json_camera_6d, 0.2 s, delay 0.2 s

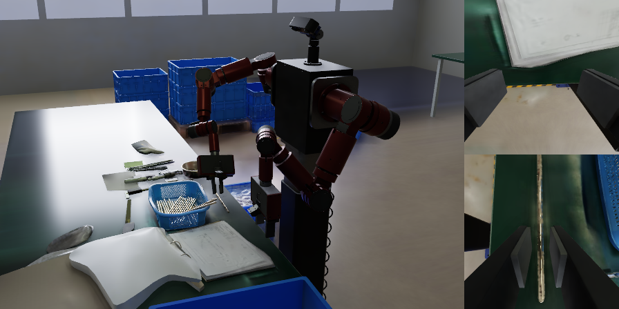R -59 148 2008, 9 97 -24, -95 1 -30, 19. L 104 228 1542, 1 93 36, -30 -34 89, 78. Camera 856, 0 -94 -34
{"right": {"position": [-0.059, 0.148, 2.008], "rotation": [0.290, -0.256, -0.922, -0.953, 0.014, -0.303], "gripper": 0.019}, "left": {"position": [0.104, 0.228, 1.542], "rotation": [-0.954, 0.115, -0.277, -0.300, -0.337, 0.893], "gripper": 0.078}}

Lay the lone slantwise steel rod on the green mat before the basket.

{"right": {"position": [-0.056, 0.092, 1.996], "rotation": [0.291, -0.257, -0.922, -0.953, 0.010, -0.304], "gripper": 0.058}, "left": {"position": [0.104, 0.228, 1.542], "rotation": [-0.954, 0.115, -0.277, -0.300, -0.337, 0.893], "gripper": 0.078}}
